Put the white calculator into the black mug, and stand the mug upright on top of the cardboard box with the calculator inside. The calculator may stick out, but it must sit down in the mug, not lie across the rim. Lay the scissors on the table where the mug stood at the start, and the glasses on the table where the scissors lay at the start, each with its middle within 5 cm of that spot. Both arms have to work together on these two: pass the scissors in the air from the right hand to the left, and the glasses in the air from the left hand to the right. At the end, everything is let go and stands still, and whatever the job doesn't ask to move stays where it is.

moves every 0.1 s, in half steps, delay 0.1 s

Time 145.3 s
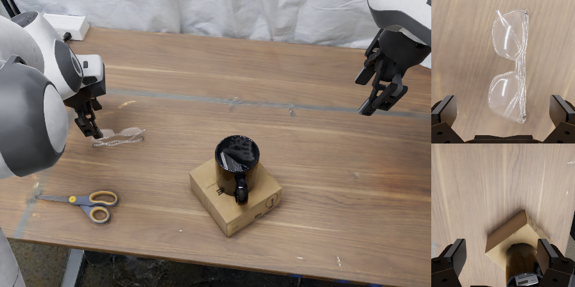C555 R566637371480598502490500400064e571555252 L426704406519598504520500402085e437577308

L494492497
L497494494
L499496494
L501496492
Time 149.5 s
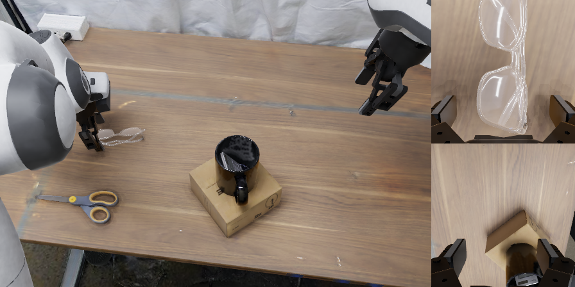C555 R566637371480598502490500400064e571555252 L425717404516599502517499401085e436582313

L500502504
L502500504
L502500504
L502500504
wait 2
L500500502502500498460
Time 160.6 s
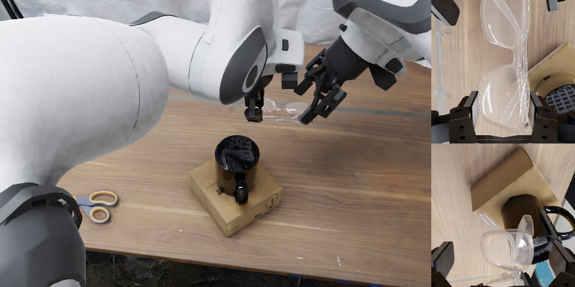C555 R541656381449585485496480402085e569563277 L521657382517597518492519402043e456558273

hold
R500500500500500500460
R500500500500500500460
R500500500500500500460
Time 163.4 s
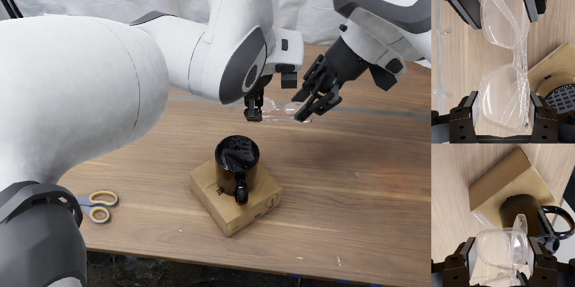C555 R541656380449584484497480402044e569563277 L521657382517597518493519402043e456558273

L502500498500502500533
L500500498500502500524
R497500488 L496500500500500500511
R494502485494496501490 L490500505
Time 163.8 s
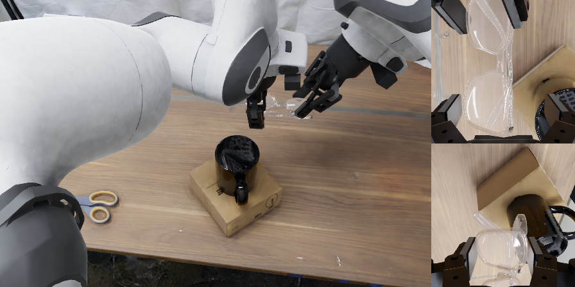C555 R542656382449585488495482402044e569563277 L523657381517597517491519402076e456558273

R494502485494496501490 L488500505
R494500485494496501490 L487500507
R494500485494496501490 L487500507
R494500485494496501490 L487500507
R494500485494496501490 L487500507
R494500485494496501490 L487500507
R497500486 L482476502
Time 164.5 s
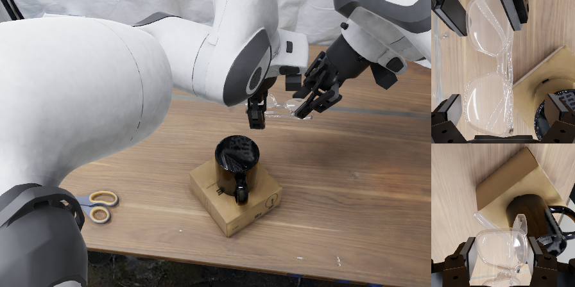C555 R542656382449585487495482402044e569563277 L523657381518597517491519402076e456558273

R497500490 L478454498
R516500500 L466426500
R535500510 L456404499
R569504521500500498490 L448402504
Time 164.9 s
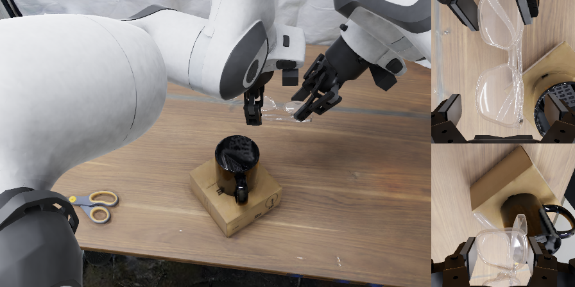C555 R541656381448584485496480402044e569564277 L520653382516597517492519402076e455558271

R598506532 L444410504
R625530543500500496490 L452432505
R642554551 L460448506
R638586551499498494490 L478468502
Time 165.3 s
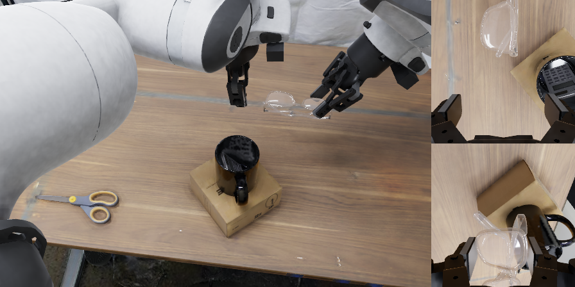C555 R553657383447584486493480402044e572565279 L512641383515597518492520402076e453556266

R626608549499496494490 L490480501
R605620543499496492490 L500488498
R589624541499494492490 L502490496
R577620540501496492490 L502490496
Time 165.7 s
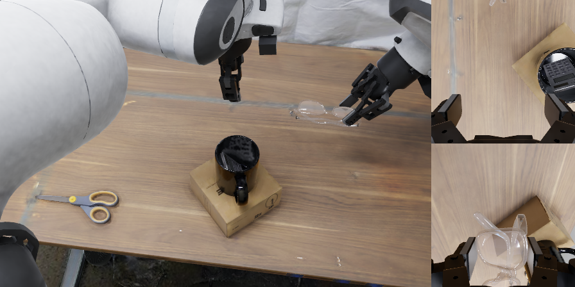C555 R571671388448584486491478403044e576571289 L510639384515597518492520402076e452556265

R568616537501496492490 L502490496
R564608533503496494490 L502488496
R560602532503496494490 L502488496
R554594530504496496490 L500490498
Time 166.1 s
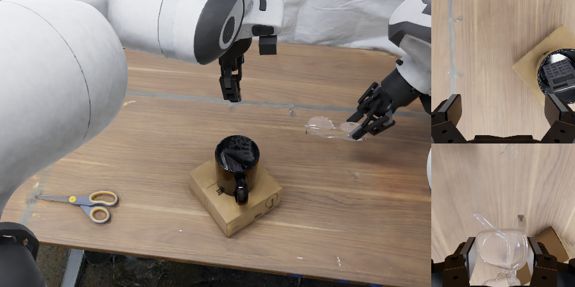C555 R579688391449585485490477403044e579580298 L510639383516597518492519402076e452556265

R547588529504496496490 L500490498
R539580528506498495490 L498490498
R533576527506498497490 L498490498
R525568523506498497490 L498490498
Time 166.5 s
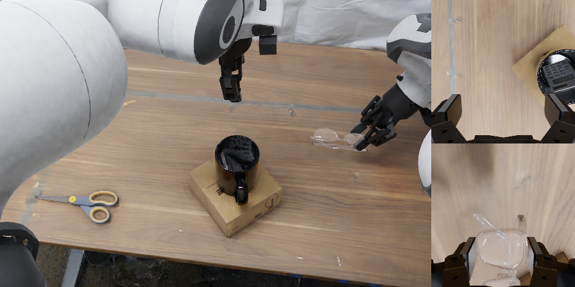C555 R585700392451586485490477403044e582586303 L510639383516597518492519402076e452556265

R516562522 L498490498
R512554521506498499490 L498490498
R506548521506498499490 L498490498
R506538521506498501490 L498492498
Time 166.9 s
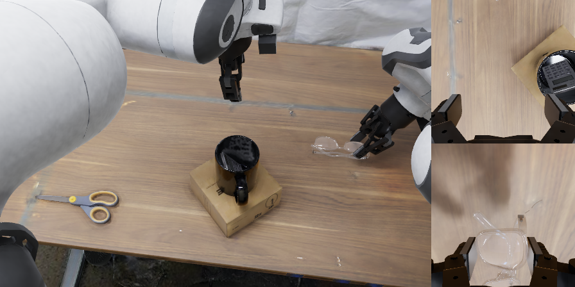C555 R587709392452586484489476403044e582591306 L510639383517597518492519402076e452556265

R504530522506498501490 L500494498
R506520521506498501490
R506512519508498501490
R506508519508500501490
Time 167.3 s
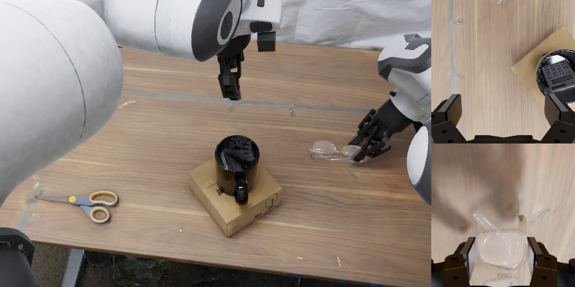C555 R587713392452586484490476403044e583593308 L510638383517597518492519402076e452556264

R506506519508500501490
R504506518506498503490
R504506516506498503490
R504506516506498503490
R504506516506498501490
R504506516506498501490
R504506516506498501490
R504506516506498501490
R504506516506498501490
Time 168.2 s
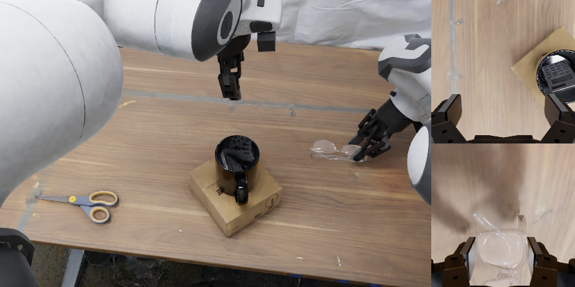C555 R587713393452586485490477403044e583593308 L510638383517597518492519402076e452556264

R503506514
R503506510
R503504506
R502504504
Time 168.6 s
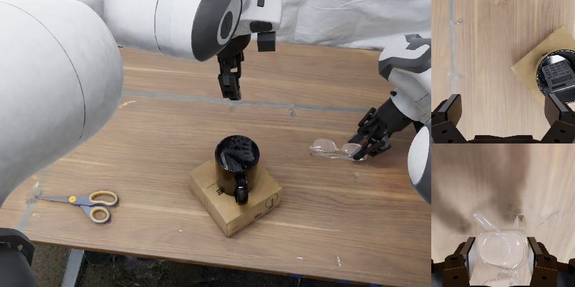C555 R588713394452587486490479403044e583594308 L510638383517597518492519402076e452556264

hold
hold
hold
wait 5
R500498500500500500536
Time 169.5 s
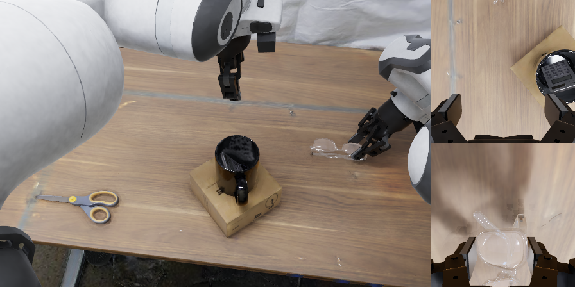C555 R588714395452587486490479403044e583594308 L510638383517597517492519402076e452556264

R500498500500500500536
R500498500500500500536
R500500500500500500527
R500500498500500500514
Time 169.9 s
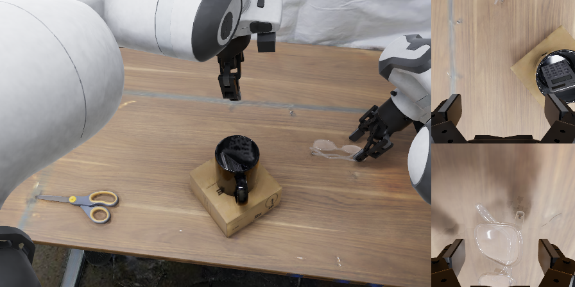C555 R588714395452587487490479403072e584594308 L510638383517597517492519402076e452556264

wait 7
R506480499
R512462503
R521430506
R529402505
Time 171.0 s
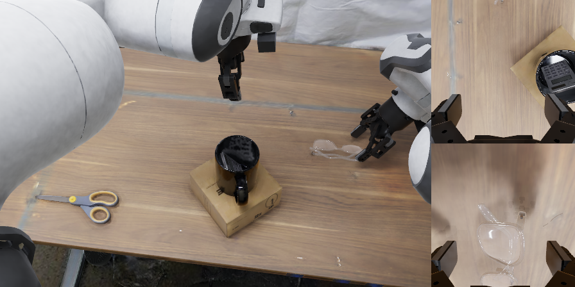C555 R589713396452587487490480402080e584594308 L510638383517597517492519402076e452556264

R532390501
R534390496
R531408491494500497500
R527428485491500495500
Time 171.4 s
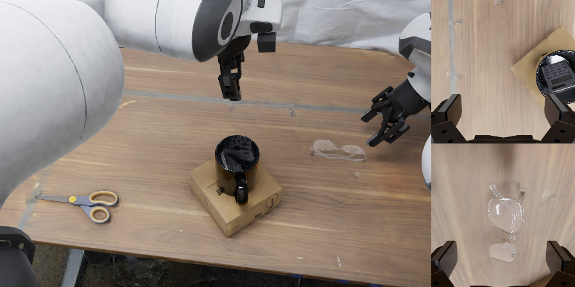C555 R593697399449585490491483402080e586590305 L510638383517597517492519402076e452556264

R518458482489500493500
R512478481489500493500
R508488481489500493500
R508492481489498493500
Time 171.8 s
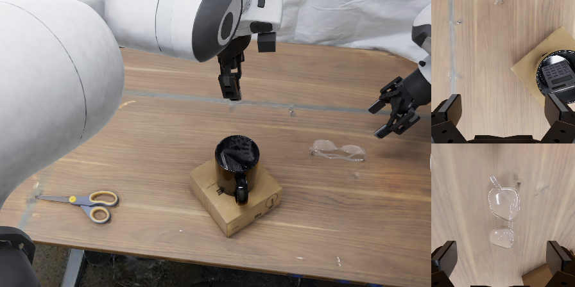C555 R594693399449585490490483402080e586589304 L510638383517597517492519402076e452556264

R508492481491498493500
R510492483491498491500
R510492483491500491500
R510492483491500491500
R508492483491500493500
R508492483491500493500
R508492483491500493500
R508492483491500493500
R508492483491500493500
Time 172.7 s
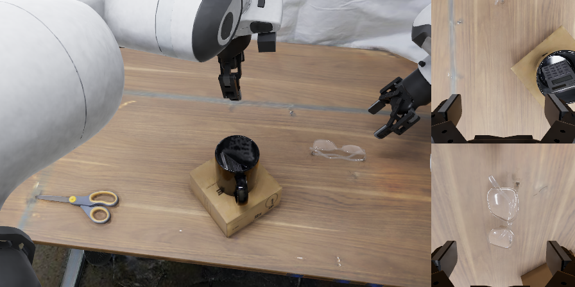C555 R594693399449585490490482402080e586589304 L510638383517597518492519402076e452556264

R506490485493498493500
R505490489495498494500
R501492494
R500494496
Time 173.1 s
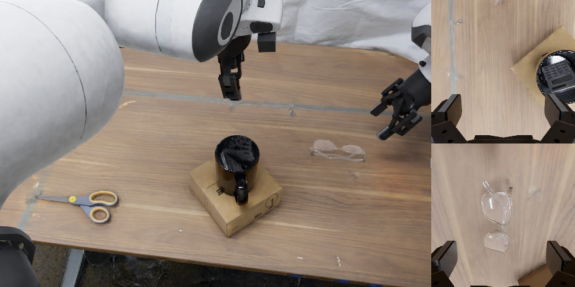C555 R595692397451586487490480403080e586588304 L510638383517597518492519402076e452556264

R500496496
R500498496
R500498496
hold
hold
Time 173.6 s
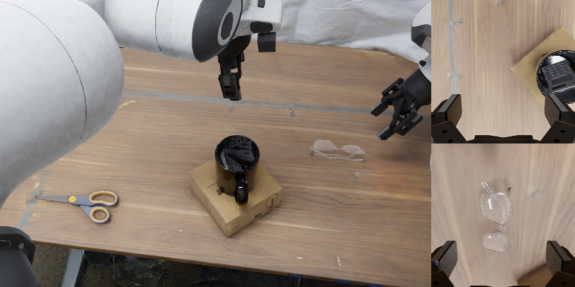C555 R595692397451586487491479403080e586588304 L510638383517597518492519402076e452556264

hold
hold
hold
hold
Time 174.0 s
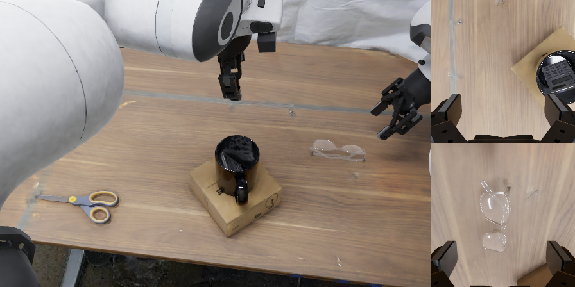C555 R595692397452587486491479403080e585588304 L510638383517597518492519402076e452556264

hold
hold
hold
hold
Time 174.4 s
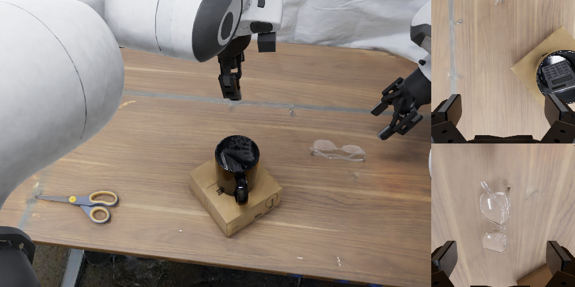C555 R595692397452587486491479403080e586588304 L510638383517597518492519402076e452556264

hold
hold
hold
hold
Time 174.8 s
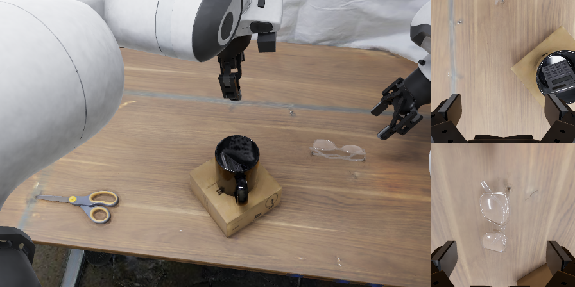C555 R595692397452587486491479403080e586588304 L510638383517597518492519402076e452556264

hold
hold
hold
hold
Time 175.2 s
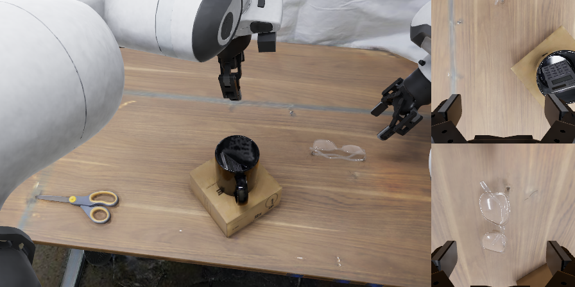C555 R595692397452586486491479403080e586588304 L510638383517597518492519402076e452556264

done
